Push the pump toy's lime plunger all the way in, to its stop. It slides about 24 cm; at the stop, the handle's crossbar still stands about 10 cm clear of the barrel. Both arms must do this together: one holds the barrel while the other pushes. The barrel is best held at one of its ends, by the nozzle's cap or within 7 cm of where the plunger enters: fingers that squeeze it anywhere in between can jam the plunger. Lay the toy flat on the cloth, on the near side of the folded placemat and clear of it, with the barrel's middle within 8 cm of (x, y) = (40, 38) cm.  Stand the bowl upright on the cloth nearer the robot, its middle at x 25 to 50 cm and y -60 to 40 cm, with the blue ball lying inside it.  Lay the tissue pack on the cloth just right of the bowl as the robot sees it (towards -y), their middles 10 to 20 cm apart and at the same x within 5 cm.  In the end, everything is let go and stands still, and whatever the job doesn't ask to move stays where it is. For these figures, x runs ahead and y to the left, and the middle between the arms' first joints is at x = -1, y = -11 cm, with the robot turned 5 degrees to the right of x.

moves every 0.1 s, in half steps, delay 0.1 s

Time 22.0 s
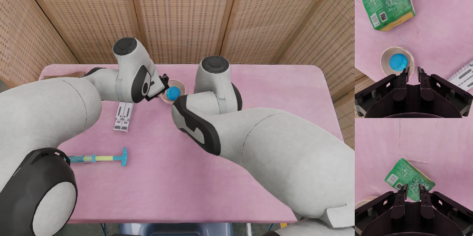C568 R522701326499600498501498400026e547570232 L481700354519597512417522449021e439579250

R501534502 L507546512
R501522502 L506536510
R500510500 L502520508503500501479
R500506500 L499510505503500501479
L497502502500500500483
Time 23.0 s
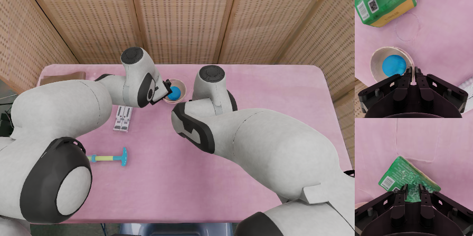C568 R523706326499600498501498400026e545573235 L483708356519597512417522449007e440585254

hold
hold
R499500498 L497478488
R500500496 L494454475
R499500479 L483450422
R500500462 L473470378
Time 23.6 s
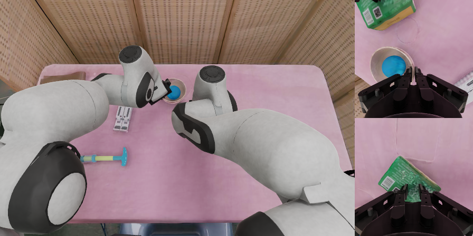C568 R523706325499600498501499400026e546572234 L482701350519598512417522449007e439578248

R501500443 L466498352
R502502433 L468502360
R499502430 L471498368
R501502429 L470496366
R501502441 L472510374
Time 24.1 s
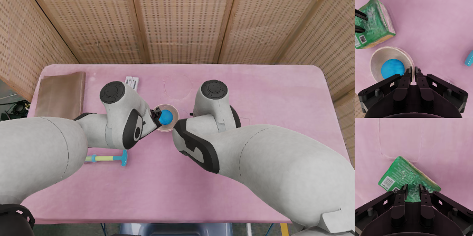C568 R523706310499600498501498400026e547567227 L473701313519598511417522449007e437563230

R501502452 L474524385
R499502475 L488536437
R498502489 L494538478
L502524508502500499514
L500510504500500500511
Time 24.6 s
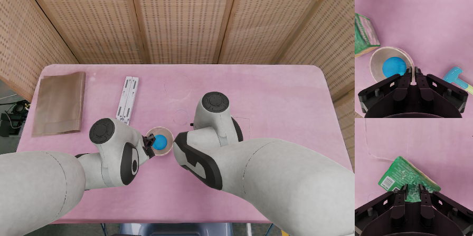C568 R523706305499600498501498400026e547564223 L470708297519597512417523449008e438560223

L499498503501500502511
hold
hold
hold
hold
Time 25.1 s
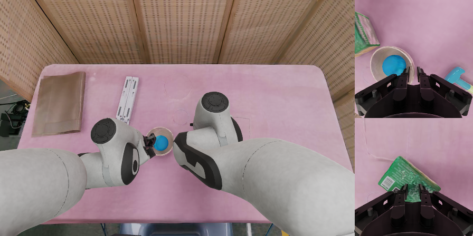C568 R523706304499600498501498400026e548563222 L470708297518598512417522450019e438559220

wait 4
R501476502 L495474496
R501452502 L490448495
R501406502501500497540 L482402485500500500540
R503384501501500497540 L479380480499500498540
R502400499500500500540 L481398481499502498540
R503432501500500500540 L486428485497502499540
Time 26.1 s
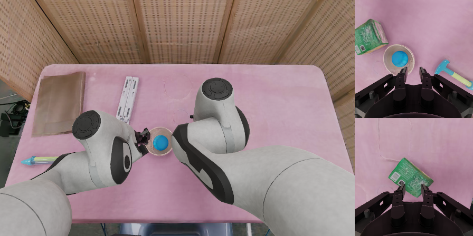C568 R523684305500600498501498400048e550559213 L466685295518597514417523450039e442554201

R501478502500500500537 L491476494497500499540
R501492502500500500528 L497494499500500500538
R500498500501500502518 L502502499500500500530
R500498500501500502509 L502502499500500500521
L502500499500500500512
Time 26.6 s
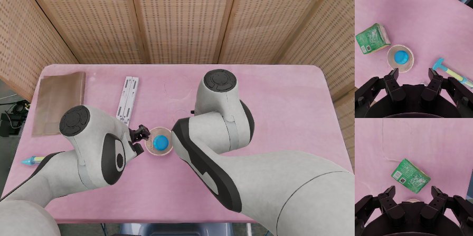C568 R523682305500600498501498400085e551557209 L465682294518597513417522449081e444553192

hold
R501496502
hold
hold
hold
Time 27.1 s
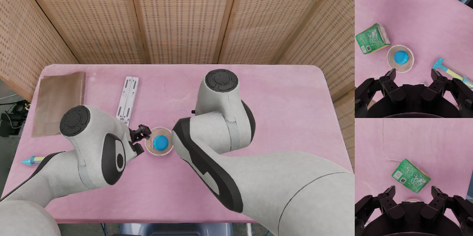C568 R523682305500600498501498400085e552557209 L465682294518597513417522449085e444553192

hold
hold
hold
hold
hold
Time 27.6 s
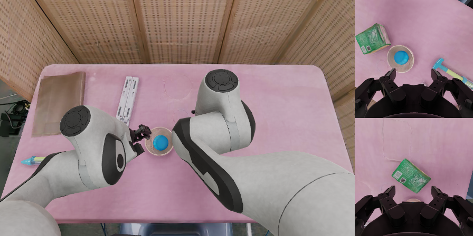C568 R523682305500600498501498400085e552557209 L465682294518597513417522449085e444553192

hold
hold
hold
hold
hold
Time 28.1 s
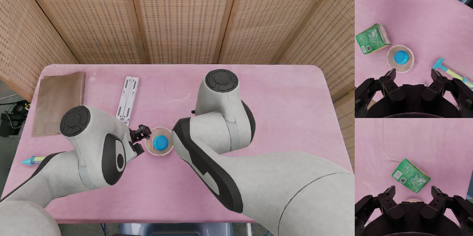C568 R523681305500600498501498400085e552557209 L465682294518597513417522449085e444553192

hold
hold
hold
hold
hold
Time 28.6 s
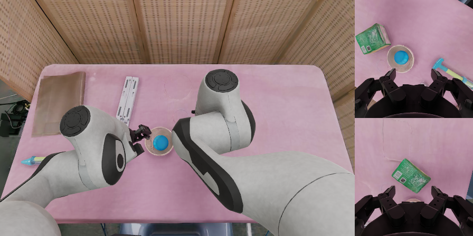C568 R523681305500600498501498400085e552557209 L465682294518597513417522449085e444553192

done
